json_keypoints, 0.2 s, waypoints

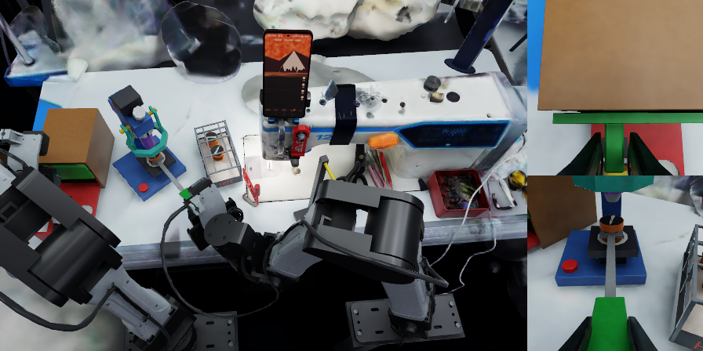R 247 179 80, 78 56 -28, 59 -81 1, 22. L 311 464 93, 57 -4 -82, -6 -100 1, 18. Camera -105 65 826, 47 -4 -88, -8 -100 0
{"right": {"points": [154.2, 111.8, 114.3, 235.3, 196.0, 80.1, 259.6, 162.4, 80.4]}, "left": {"points": [242.2, 469.5, 191.2, 309.4, 445.5, 92.8, 311.8, 483.5, 92.5]}}

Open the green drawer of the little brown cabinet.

{"right": {"points": [154.3, 111.6, 114.2, 241.6, 187.3, 80.2, 253.3, 171.1, 80.3]}, "left": {"points": [242.0, 468.6, 191.3, 309.4, 447.8, 92.8, 311.5, 481.1, 92.8]}}
